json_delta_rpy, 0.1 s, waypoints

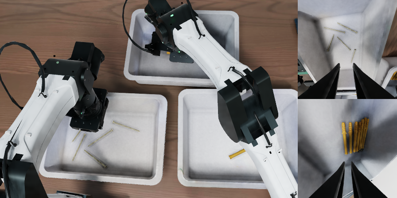R 483 4 68, 36 -23 -91, 92 -8 38, 14. L 232 231 126, -3 2 -100, 100 -9 -3, 30. Camera -5 10 873, 37 12 -92, 8 -99 -10

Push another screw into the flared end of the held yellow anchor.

{"right": {"position": {"x": -11.4, "y": -11.9, "z": 53.4}, "rotation": {"roll": 4.1, "pitch": -1.4, "yaw": -7.4}, "grip": 0.15}, "left": {"position": {"x": 2.2, "y": 2.6, "z": -0.9}, "rotation": {"roll": 1.9, "pitch": -0.6, "yaw": 9.3}}}
